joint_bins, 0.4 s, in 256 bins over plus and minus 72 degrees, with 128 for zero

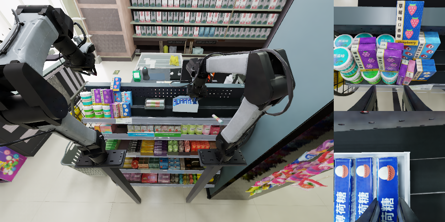R joints 21 88 65 -54 7 24, 300 -186 110, 26 -3 -97, -7 -100 1, 19. L joints 12 74 91 -79 5 11, 276 323 288, 47 1 -88, 0 -100 -1, 26. Camera -246 -11 559, 71 -2 -71, -2 -100 1

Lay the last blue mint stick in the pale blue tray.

128 128 128 128 128 128 16 128 128 128 128 128 128 66
